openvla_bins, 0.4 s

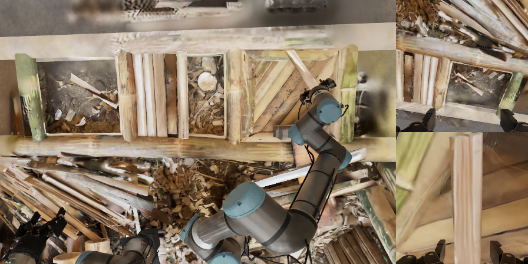R 483 -190 1248, 17 -41 90, -78 49 38, 63. L -475 256 966, 4 -56 83, -97 20 17, 87. Camera 1446, -15 10 -98

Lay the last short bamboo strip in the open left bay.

129 127 133 128 128 128 69 128 128 128 128 128 128 255
